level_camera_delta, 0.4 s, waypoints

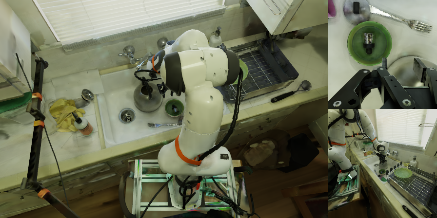R 22 1064 629, -7 97 -24, -94 -15 -31, 47. Camera 1075, 0 89 45, 100 0 0

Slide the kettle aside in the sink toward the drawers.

R449440511527507532501
